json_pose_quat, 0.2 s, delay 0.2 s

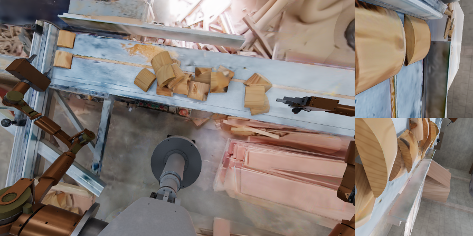R 662 -468 123, 7 96 -26, -12 26 96, 76. L 623 885 116, 86 22 -47, 48 1 88, 82. Base. Head 12 46. Camera 468 -28 762, 0 8 -100, 20 -98 -8
{"right": {"position": [0.662, -0.468, 0.123], "rotation": [0.066, -0.028, 0.792, 0.606], "gripper": 0.076}, "left": {"position": [0.623, 0.885, 0.116], "rotation": [0.292, 0.561, 0.648, 0.425], "gripper": 0.082}, "base": [0.000, 0.000, 0.000], "head": [0.210, 0.804]}

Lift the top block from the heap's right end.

{"right": {"position": [0.663, -0.462, 0.107], "rotation": [0.066, -0.028, 0.788, 0.612], "gripper": 0.069}, "left": {"gripper": 0.080}, "head": [0.209, 0.803]}
